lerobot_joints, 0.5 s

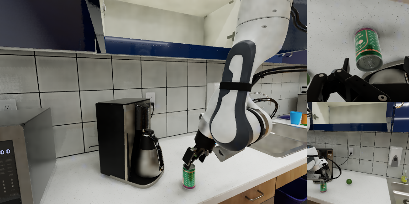R joints 10 9 6 -168 6 202 -6, 410 102 113, 38 9 -92, -22 98 1, 87. Camera -45 467 443, 91 -39 -13, -40 -92 -2
{"j1.pos": 9.5, "j2.pos": 9.3, "j3.pos": 6.1, "j4.pos": -167.9, "j5.pos": 5.9, "j6.pos": 201.5, "j7.pos": -5.6, "grip.pos": 99}

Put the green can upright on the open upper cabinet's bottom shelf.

{"j1.pos": 9.0, "j2.pos": 9.9, "j3.pos": 6.0, "j4.pos": -167.1, "j5.pos": 5.7, "j6.pos": 202.2, "j7.pos": -7.0, "grip.pos": 99}
